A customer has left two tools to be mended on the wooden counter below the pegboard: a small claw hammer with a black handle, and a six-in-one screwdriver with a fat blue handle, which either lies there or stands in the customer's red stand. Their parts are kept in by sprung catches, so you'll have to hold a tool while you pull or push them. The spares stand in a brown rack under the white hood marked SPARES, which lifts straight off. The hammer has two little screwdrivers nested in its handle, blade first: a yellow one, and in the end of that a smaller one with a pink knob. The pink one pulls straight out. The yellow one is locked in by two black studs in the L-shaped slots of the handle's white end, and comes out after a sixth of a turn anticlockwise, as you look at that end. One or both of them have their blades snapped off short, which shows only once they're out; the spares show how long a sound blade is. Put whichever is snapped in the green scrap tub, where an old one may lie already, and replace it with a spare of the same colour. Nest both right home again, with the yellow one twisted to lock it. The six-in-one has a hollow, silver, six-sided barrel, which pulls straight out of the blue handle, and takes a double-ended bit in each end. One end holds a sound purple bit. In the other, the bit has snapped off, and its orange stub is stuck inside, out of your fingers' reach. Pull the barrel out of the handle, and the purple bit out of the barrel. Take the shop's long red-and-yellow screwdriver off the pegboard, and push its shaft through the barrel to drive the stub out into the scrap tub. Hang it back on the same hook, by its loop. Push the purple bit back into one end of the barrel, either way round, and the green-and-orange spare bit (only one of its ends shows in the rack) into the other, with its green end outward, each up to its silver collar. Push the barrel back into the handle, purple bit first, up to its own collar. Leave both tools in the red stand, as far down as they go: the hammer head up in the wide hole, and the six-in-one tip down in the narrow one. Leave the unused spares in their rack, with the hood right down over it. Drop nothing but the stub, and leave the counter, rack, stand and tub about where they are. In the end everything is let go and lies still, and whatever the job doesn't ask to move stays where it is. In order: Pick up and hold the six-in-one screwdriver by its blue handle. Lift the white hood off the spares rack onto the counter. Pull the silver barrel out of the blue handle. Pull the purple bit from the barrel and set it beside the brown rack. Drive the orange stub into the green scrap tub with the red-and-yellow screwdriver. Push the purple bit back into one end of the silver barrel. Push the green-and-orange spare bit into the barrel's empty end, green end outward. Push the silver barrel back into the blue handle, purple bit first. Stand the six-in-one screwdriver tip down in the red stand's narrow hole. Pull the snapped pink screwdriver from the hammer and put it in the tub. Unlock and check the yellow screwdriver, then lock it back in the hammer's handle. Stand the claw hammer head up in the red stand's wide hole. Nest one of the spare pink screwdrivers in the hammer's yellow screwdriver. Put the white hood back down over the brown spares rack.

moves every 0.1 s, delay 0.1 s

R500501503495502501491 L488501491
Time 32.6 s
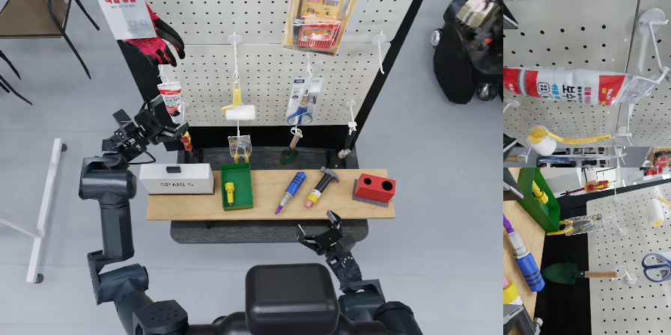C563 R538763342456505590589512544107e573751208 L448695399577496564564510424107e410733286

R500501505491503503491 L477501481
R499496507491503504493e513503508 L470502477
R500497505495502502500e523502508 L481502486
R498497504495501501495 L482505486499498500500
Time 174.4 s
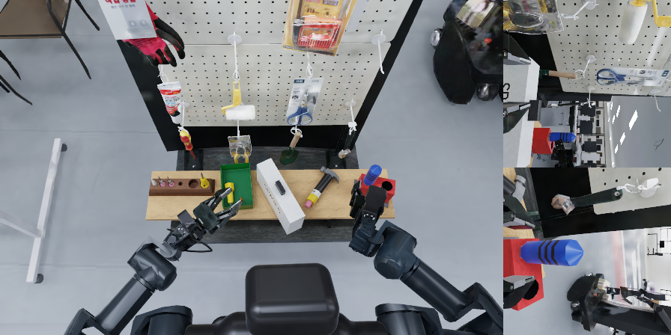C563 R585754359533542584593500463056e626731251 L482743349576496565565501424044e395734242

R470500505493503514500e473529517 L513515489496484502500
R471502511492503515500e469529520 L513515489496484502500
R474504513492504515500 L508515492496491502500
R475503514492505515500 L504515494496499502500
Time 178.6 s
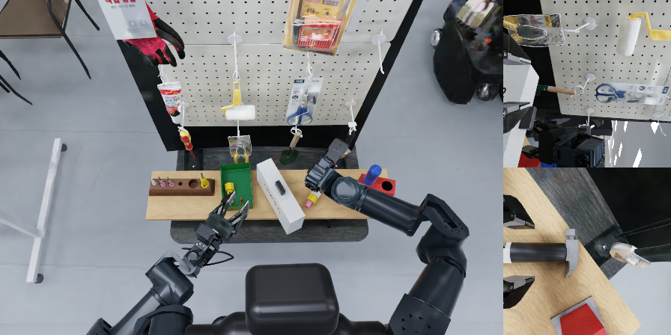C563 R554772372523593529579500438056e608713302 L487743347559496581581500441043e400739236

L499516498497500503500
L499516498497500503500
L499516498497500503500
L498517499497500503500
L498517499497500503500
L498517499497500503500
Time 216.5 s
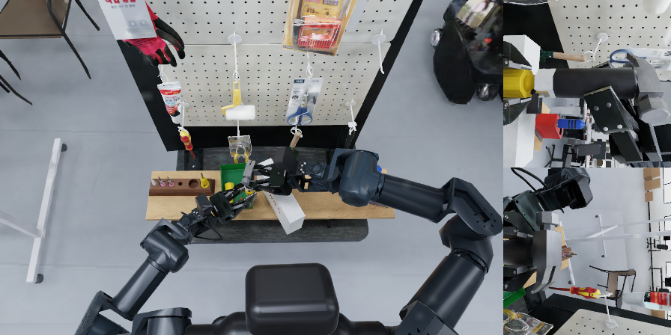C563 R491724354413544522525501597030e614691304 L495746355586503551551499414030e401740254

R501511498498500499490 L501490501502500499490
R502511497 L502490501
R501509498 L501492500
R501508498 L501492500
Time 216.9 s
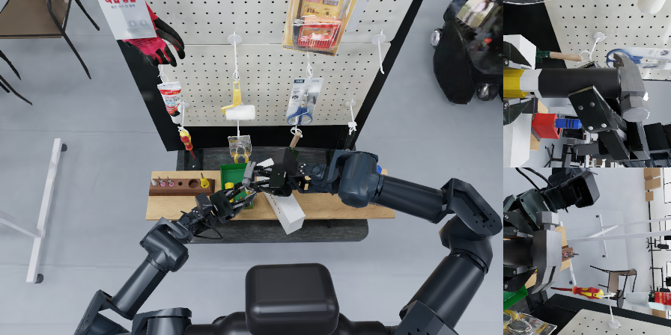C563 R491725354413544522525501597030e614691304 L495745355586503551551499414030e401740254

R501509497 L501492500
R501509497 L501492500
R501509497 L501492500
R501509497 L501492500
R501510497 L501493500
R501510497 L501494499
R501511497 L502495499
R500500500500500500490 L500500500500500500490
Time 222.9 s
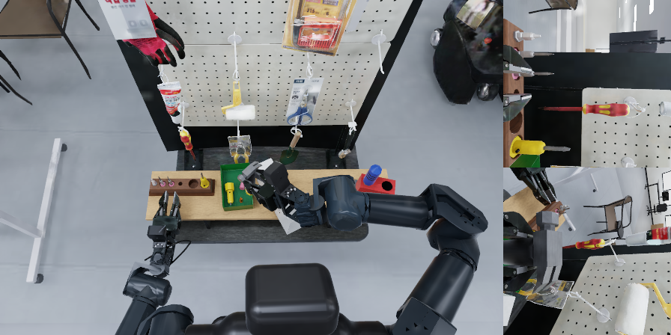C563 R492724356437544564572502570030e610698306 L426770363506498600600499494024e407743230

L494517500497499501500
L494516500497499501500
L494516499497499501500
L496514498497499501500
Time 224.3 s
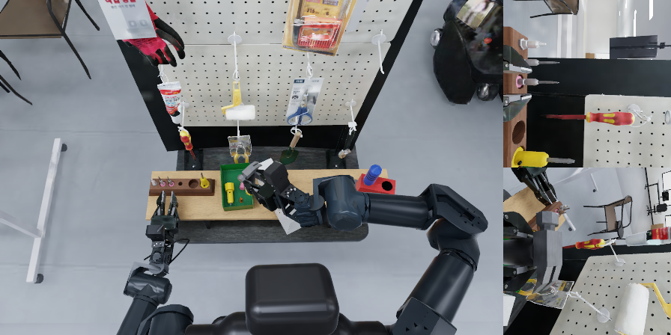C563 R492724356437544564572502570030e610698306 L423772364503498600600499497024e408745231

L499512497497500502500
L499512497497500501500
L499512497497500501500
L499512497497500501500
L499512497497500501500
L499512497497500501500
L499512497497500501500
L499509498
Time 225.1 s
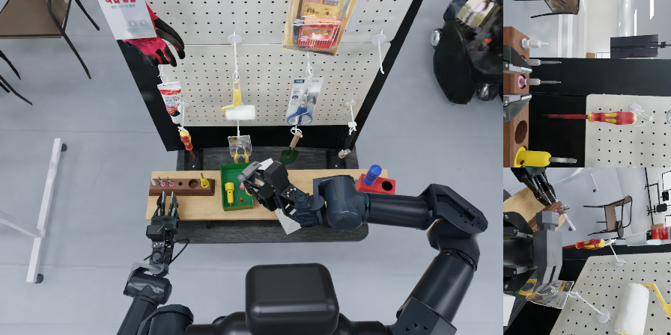C563 R492724356437544564572502570030e610698306 L423773364503499600600499497024e408745231

L499506498
L499504499
L500503499
L500502499
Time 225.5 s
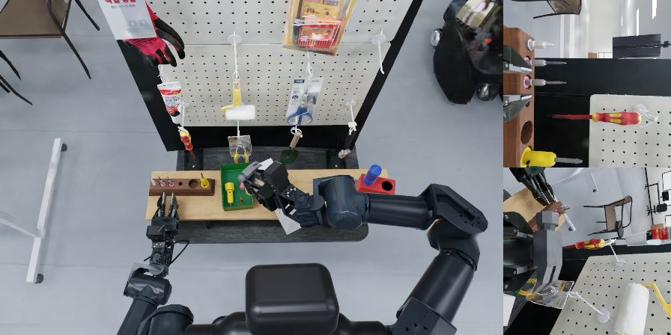C563 R492724356437544564572502570030e610698306 L423774363503500600600500497024e408745231

L500502499
L500502499
L500502499
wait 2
L500502511
L500501520
L500498522
L500498513
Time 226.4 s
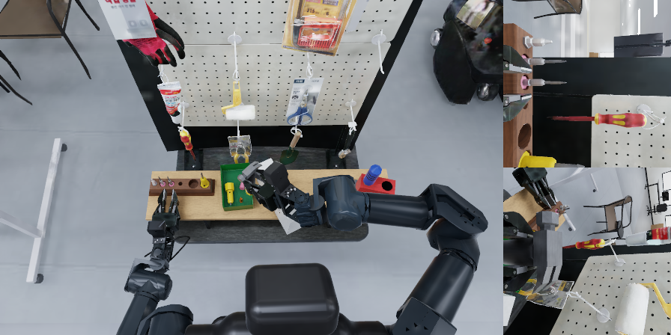C563 R492724356437544564572502570030e610698306 L423775368503501600600500497024e409746234

L500499511
L500500511
L500500511
L500501509
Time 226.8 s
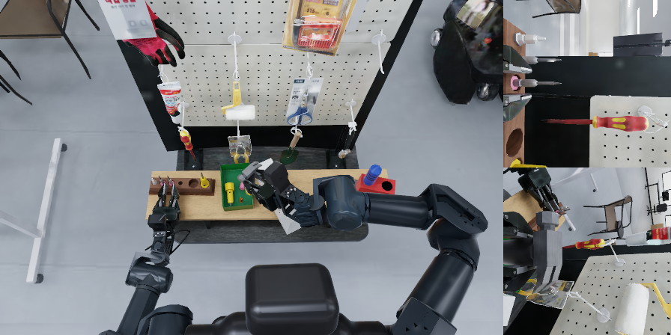C563 R492724356437544564572502570030e610698306 L423775372503501600600500497024e410747238

L500501509
L500500509
L500500508
L500501507
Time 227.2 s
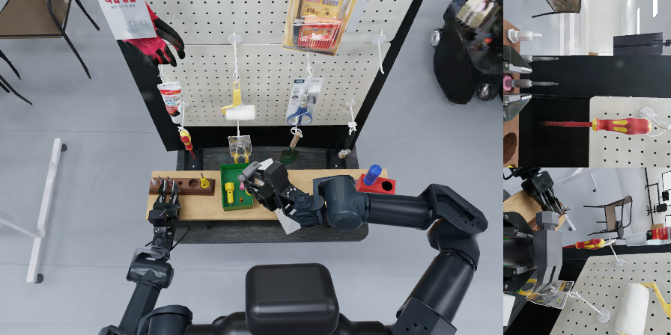C563 R492724356437544564572502570030e610698306 L423775376503501600600500497024e411748241

L500501504500500500476
L500500502500500500476
L501501501500500500487
L501501501500500500491
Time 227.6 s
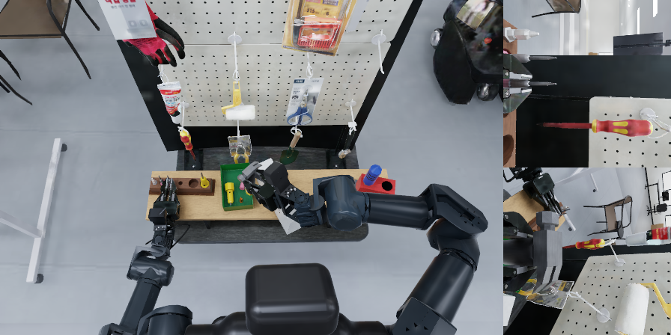C563 R492724356437544564572502570030e610698306 L423775377503500600600500497010e411748242

L500500501500500500491
L500500500500500500491
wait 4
L500490501
L500481501
L499473500
L500474500
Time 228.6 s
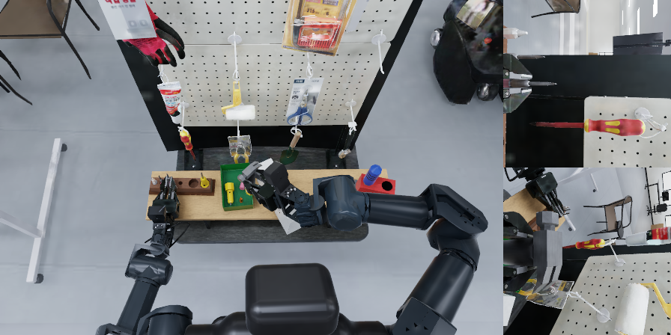C563 R492724356437544564572502570030e610698306 L423770377503501600600500497010e409747241

R491503499 L513483492500506500491
R483505499500500499490 L526493484500511500491
R479507498 L530499481500512500491
R480507499499500499490 L531499481500513500491
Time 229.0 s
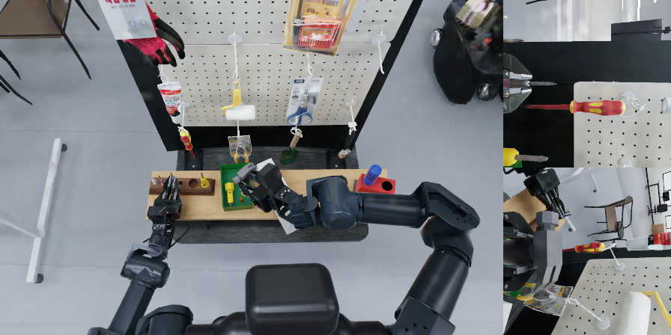C563 R487725355437544564571502570030e606699308 L430764373513500599599500487010e405743238

R480507499499501499490 L531499481500513500491
R480507499 L530499481499513500491
R480508499499500499490 L531499480499513500491
R481509499 L531498481500513500491
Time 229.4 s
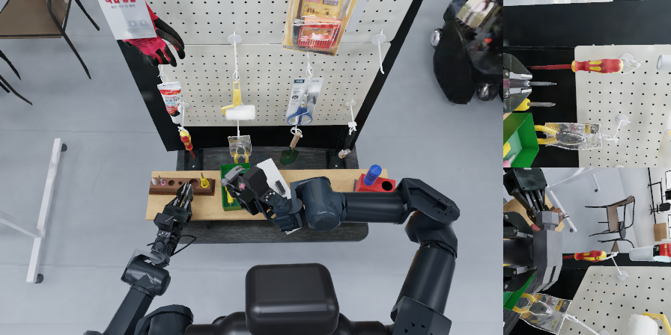C563 R479728354438546564572501570030e598701312 L443763366532501595595500468010e402740235

R482509500 L531499481500513500491
R484510500 L531500481500513500491
R486510500500500499490e485511503 L531501480500514500491
R489509500e487511502 L527502483500513500491
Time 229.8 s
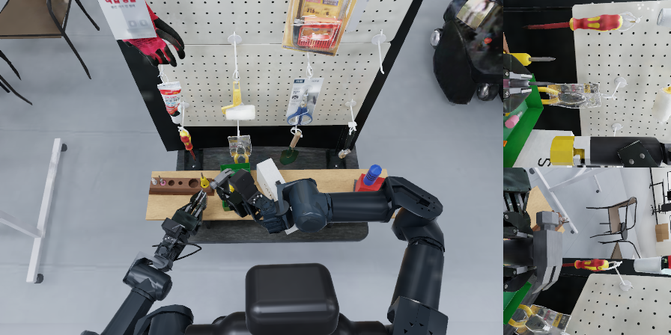C563 R471732354438546563572501570030e591703315 L457763358550501587587500450010e400738235

R489509501 L516516490500513500491
R490509502 L507526496500513500491
R491510500 L501528500500510500491
R495506500 L500515501500505500491
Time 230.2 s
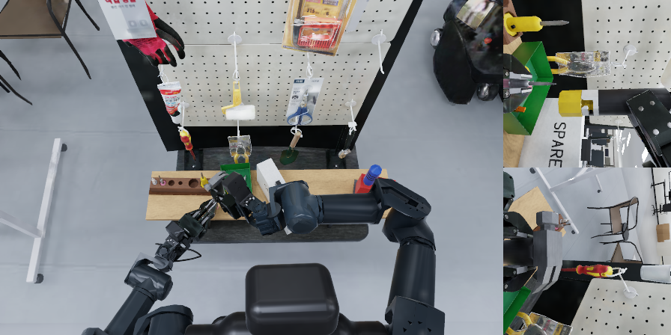C563 R467735354438546563572501570030e586707315 L463770353566501575575500434010e401740237

R493507500 L500513502500503500491
R490509501 L500513501500504500491
R490511499 L499514502500503500491
R495506500 L499507502
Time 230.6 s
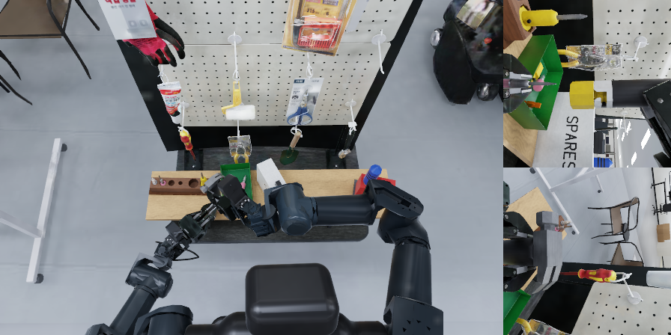C563 R464738354438546563572501570030e583708315 L463776353571501570570500429010e403742240

R496505500 L500504502
R494505501 L500502501
R494506500 L500502501
R494505500 L500502501
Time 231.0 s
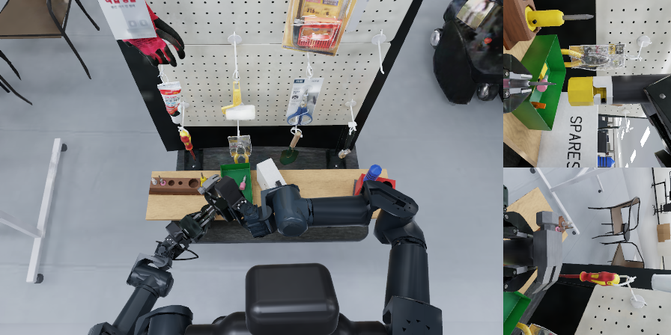C563 R462740354438547563572501570030e581710315 L463778354571501570570500429010e405744241

R494506500 L500503500
R495505500 L500504500
R498503500 L500504500
L500504500
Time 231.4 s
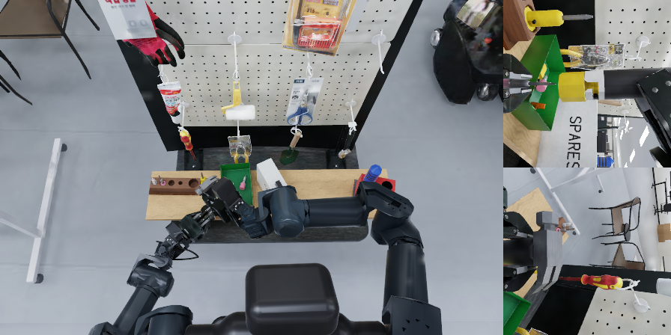C563 R460742354438547563572501570030e579711315 L463778354571500570570500429010e405744241

L500504500
L500504500
L500504500
L500504499
L500504499
L500504499
L500504499
L500504499
R500502502 L500503499
R501505504501500500490 L500503499
R502505503 L500503499
R502506501 L500503499
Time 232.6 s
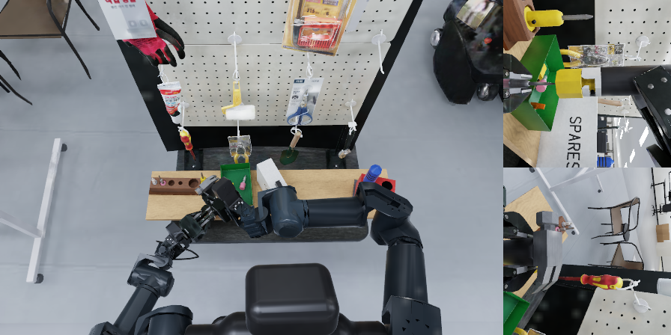C563 R460743355438546564572500570030e579711315 L463778354571500570570501429010e405744241

R501506501 L500503499
R501507500 L500503499
R501507500 L500503499499500501540
R501507501 L500503499499500501540
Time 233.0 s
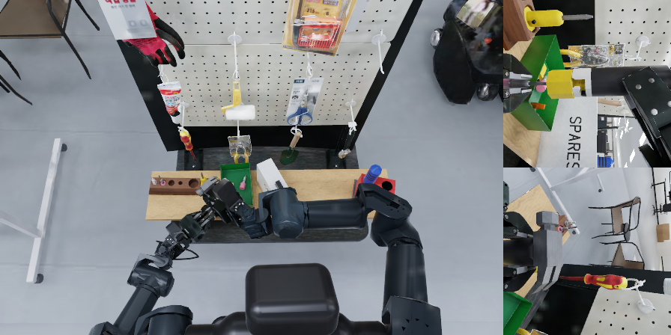C563 R460746355438546564572500570030e579712315 L463778354571500570570501429013e405744241

R501506501 L500501500500500500535
R501506500 L499498501501500499515
R500507500 L500496501501500499505
R500507500 L500495502
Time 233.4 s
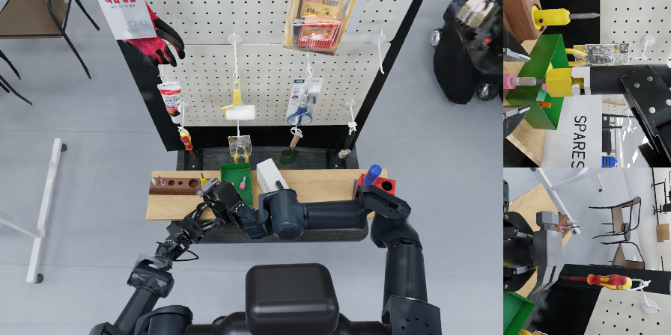C563 R460748355438546564572500570030e579714314 L463780353571502570570500428051e405744241

R500506500 L500495502
R500507500 L500496502
R500506500 L500496502
R500506499 L500496502
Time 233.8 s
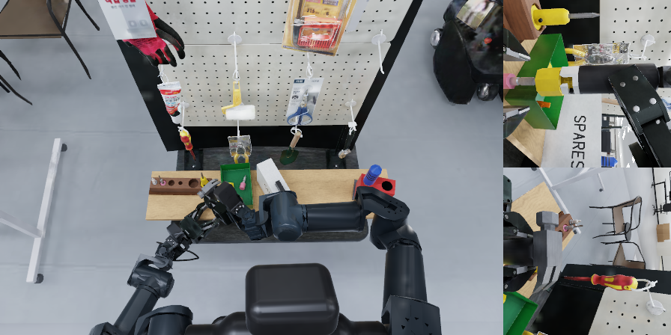C563 R461751355438546564572500570030e579715314 L463780353572502570570500428052e405744241

R500506500 L499496502
R500507500 L499496502
R500507500 L500496502
R500507499 L500496502
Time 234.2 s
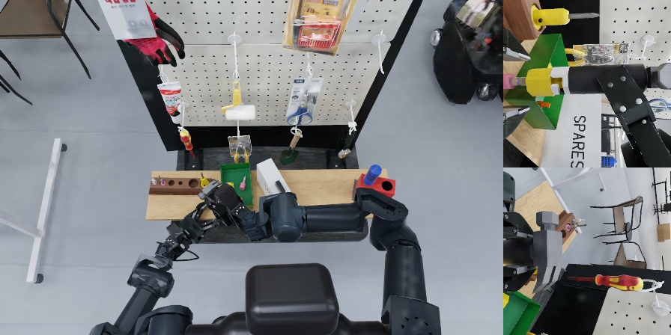C563 R461753355438546564572500570030e579716313 L463780353571502570570500429052e405744241

R500506499 L500496502
R500506500 L500496502
R500507500 L500496502
R500507499e500508496 L499497501
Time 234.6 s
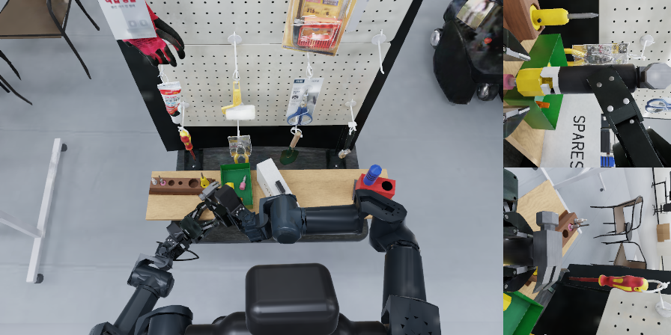C563 R460756355438546564572500570030e579717313 L463780353571501570570500429052e405744241

R500508499e500508496
R500507500
R501506500
R501506499
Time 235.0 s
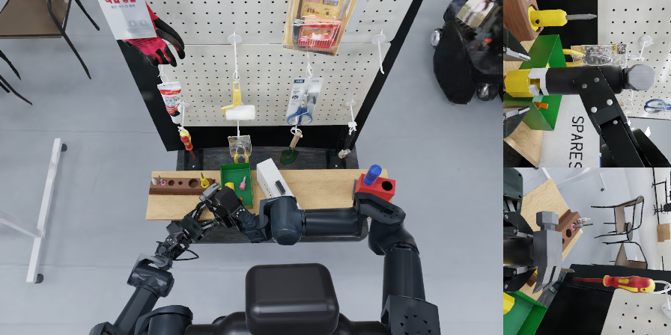C563 R461758355438546564572500570030e579720312 L463779354571501570570500429052e405744241

R501508499
R501507500
R502507499
R503509498499500498490
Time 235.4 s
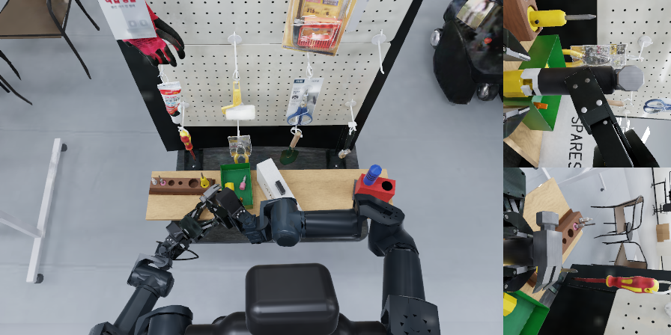C563 R461760355438545564572500570030e579721311 L463779354571501570570500429052e405744241

R503511497
R503510497
R503510497
R503510497
R503510497
R503510497
R503510497
R503510497
R503510497
R503495498 L496501496
R502480498 L492501492
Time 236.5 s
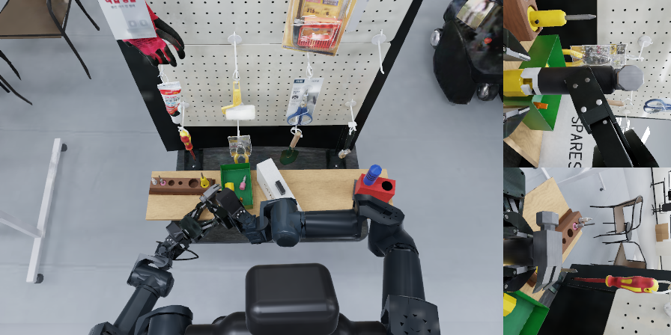C563 R461760355438546564572500569030e579720311 L463779353571501570570500429052e405744241

R500466500 L489502490
R498471503 L493501493
R503473503501501501490 L493502493
R507470500 L492501491
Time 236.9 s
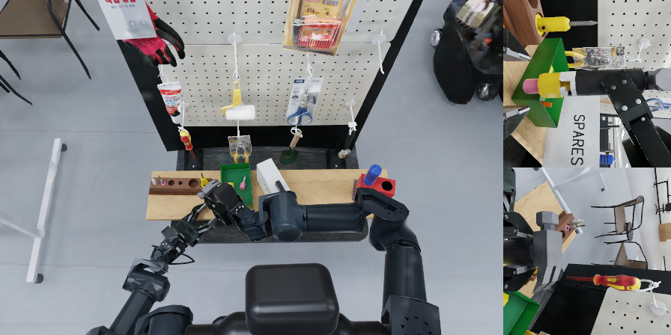C563 R461751355439548563572500569030e579716313 L460779350571501570570500429052e403742239

R507459503501501501490 L489502490499500501500
R504473502e503495501 L493502494
R513479501501502500490e509499498 L504496499499501502506
R523480499500504500490 L513492501498502503506
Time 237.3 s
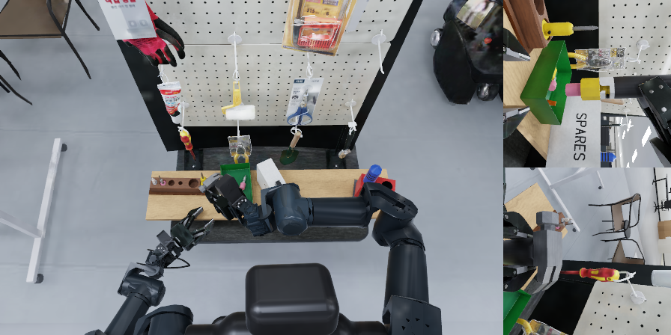C563 R464740355440547565573500568030e582712314 L457779347571502570570500428053e401740237

R528473500501505501490 L517489501498503503500
R516481499501503501490 L511494500499503502500
R516482500502502501490 L511493501499503502500
R524479499501504500490 L514492502498503503500
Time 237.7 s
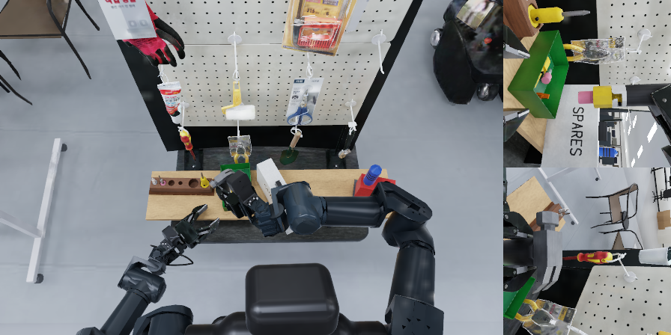C563 R473733355444547568577500564030e588710313 L462776348574507567567501426057e398738238

R530473501502505500490 L517487503499503503500
R517481499 L511492502
R520486500501503501490 L511492502499502502506
R528486499500504500490 L514492502498503503506
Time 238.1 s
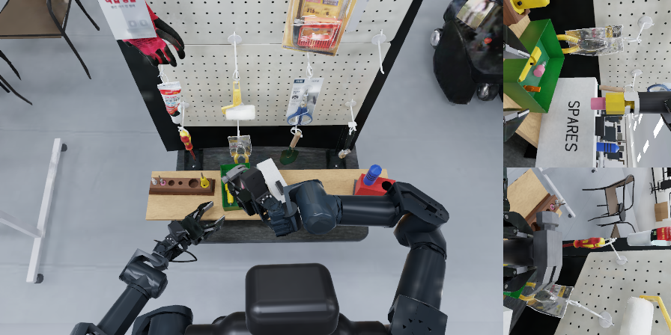C563 R482726355447546571580500559030e596707312 L467773348576511565565501424058e396735240

R534482500501505500490 L516487503499503503500
R520487499502503500490e514500492 L510492502
R521492499501503500490e515503490 L511492502499502502500
R530496498500504501490 L514492502498503503500
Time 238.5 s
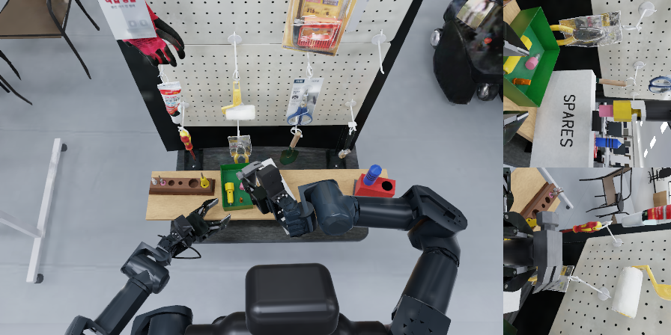C563 R493721355452546575584500554030e604705308 L472770349577515562562502422063e395734242

R537495500501505500490 L516486503499503503500
R522496498 L510491502
R521496498500502500490 L511491502499502501505
R530496498500504500490 L513492503498503502506
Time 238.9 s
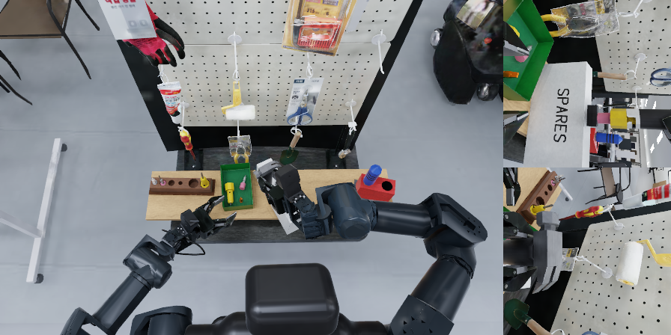C563 R505720355456546577587500550030e612705302 L477766350579519559560502420064e393733245

R537495500500505500490 L516487504499503503500
R522496498 L510492502
R522496499501503500490 L511491502500502502500
R530497498500504501490e520498476 L513492502498503503500
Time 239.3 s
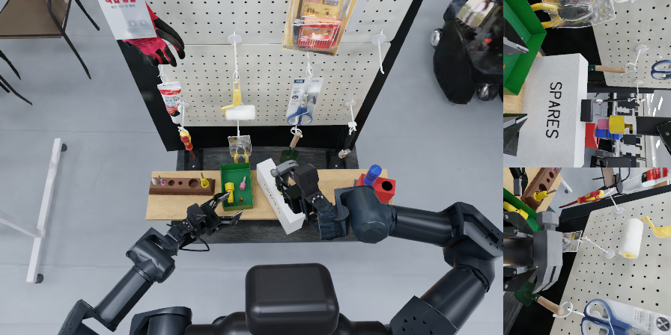C563 R516719355460546579589500545030e621702295 L482763350580523556557502418068e393732249

R537497499500505500490e523496471 L516486503499503503500
R522498498 L511491503
R522499498500503500490 L511491503499502501500
R531500498500504500490 L514491502498503503500
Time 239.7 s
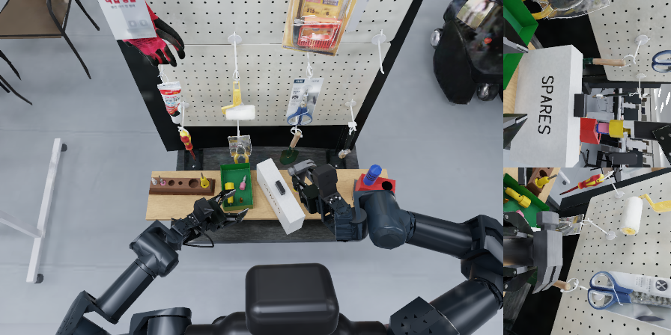C563 R528718354464546581592500540030e628701286 L487760351581528552554501416068e394732253

R538499500501505500490 L517486503499503503500
R522499499501503500490 L511490503
R522501499500503500490 L511491503500502501500
R530501498500504500490 L514491502498503503500
